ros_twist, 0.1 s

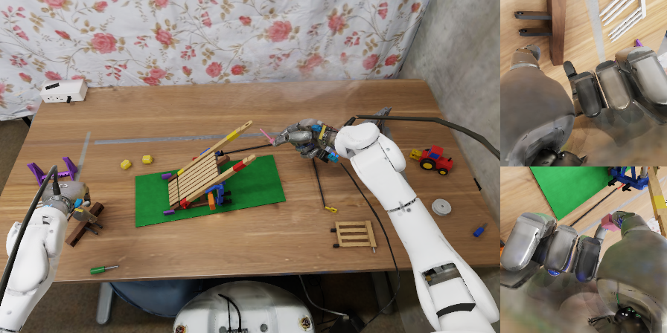R 607 -111 166, 0 85 -53, -71 37 60, 11, tips -39 -155 236, -39 -175 238, -19 -147 138, 2 -149 134, 22 -157 126. L 476 412 61, -3 17 -98, 87 49 6, 37, tips -74 145 227, -73 191 227, -35 155 127, -17 158 124, 2 165 116. Camera 33 -8 896, 56 -3 -83, -6 -100 0

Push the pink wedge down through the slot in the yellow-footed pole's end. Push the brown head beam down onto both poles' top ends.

right_twist: {linear: {x: 0.000, y: 0.000, z: 0.000}, angular: {x: 0.00, y: 0.00, z: 0.00}}
right_gripper: {position: 0.000}
right_thumb: {thumb_x: 0.000, thumb_y: 0.000, thumb_z: 0.000}
right_index: {index_x: 0.000, index_y: 0.000, index_z: 0.000}
right_middle: {middle_x: 0.000, middle_y: 0.000, middle_z: 0.000}
right_ring: {ring_x: 0.000, ring_y: 0.000, ring_z: 0.000}
right_little: {little_x: 0.000, little_y: 0.000, little_z: 0.000}
left_twist: {linear: {x: -0.024, y: -0.010, z: 0.004}, angular: {x: 0.12, y: 0.06, z: -0.83}}
left_gripper: {position: 0.039}
left_thumb: {thumb_x: 0.000, thumb_y: 0.000, thumb_z: 0.000}
left_index: {index_x: 0.000, index_y: 0.000, index_z: 0.000}
left_middle: {middle_x: 0.000, middle_y: 0.000, middle_z: 0.000}
left_ring: {ring_x: 0.000, ring_y: 0.000, ring_z: 0.000}
left_little: {little_x: 0.000, little_y: 0.000, little_z: 0.000}
